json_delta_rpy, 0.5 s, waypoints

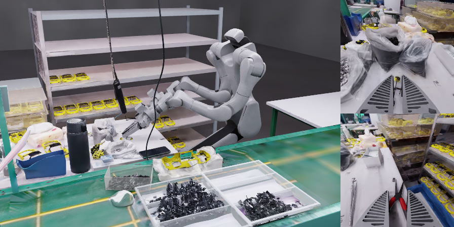R 492 -383 24, 79 -19 -58, -23 -97 0, 47. L 652 -87 32, 80 -15 -59, -14 -99 7, 21. Camera 1021 1680 814, -33 -88 -34, -94 35 0

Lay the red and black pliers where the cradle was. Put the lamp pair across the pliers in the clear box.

{"right": {"position": {"x": 1.2, "y": -1.0, "z": -3.8}, "rotation": {"roll": -0.2, "pitch": -0.2, "yaw": 0.0}, "grip": 0.40}, "left": {"position": {"x": -0.4, "y": 0.8, "z": -6.7}, "rotation": {"roll": 0.1, "pitch": 0.0, "yaw": 0.0}, "grip": 0.18}}
